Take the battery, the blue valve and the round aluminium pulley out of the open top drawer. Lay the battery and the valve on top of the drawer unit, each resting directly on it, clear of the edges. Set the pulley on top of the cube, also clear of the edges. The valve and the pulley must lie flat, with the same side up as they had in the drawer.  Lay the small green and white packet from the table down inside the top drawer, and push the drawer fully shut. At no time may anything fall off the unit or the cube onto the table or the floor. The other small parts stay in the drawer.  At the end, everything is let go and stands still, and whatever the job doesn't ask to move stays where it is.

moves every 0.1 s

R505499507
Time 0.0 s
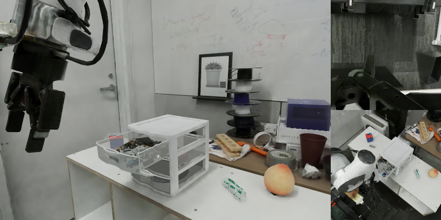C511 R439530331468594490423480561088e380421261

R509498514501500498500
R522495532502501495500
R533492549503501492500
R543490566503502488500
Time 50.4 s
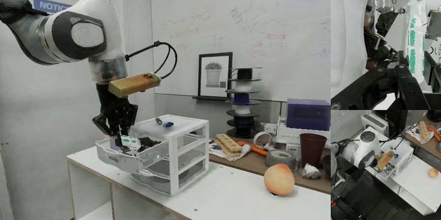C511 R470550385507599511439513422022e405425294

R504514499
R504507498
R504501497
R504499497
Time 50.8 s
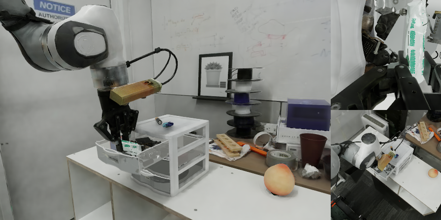C511 R470553385507599511439513422022e407426296

R503498497
R503498497500502499514
R503498497500502499514
R503499497500502499514
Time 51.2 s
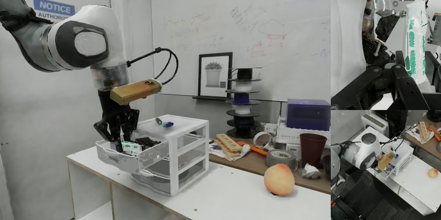C511 R471553385508599511438513423032e407426296

R501499497500501499507
R500499498
R498499499
R498499498
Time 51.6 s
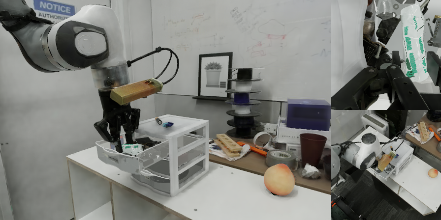C511 R471553385508599511438514423036e407426296

R499499498
R499499498
R500498498
R499498498
R499498499
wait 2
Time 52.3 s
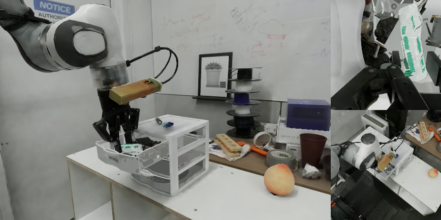C511 R471552384509599511438514423036e406426295

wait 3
R499494499
R499487498
R496471494501500499500
R493457490502500499500
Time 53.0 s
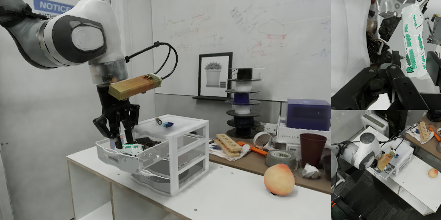C511 R472548384511599512438516423036e404425293

R486457478502500499500
R480461467503500499500
R473475448504500499500
R468487433504499499500
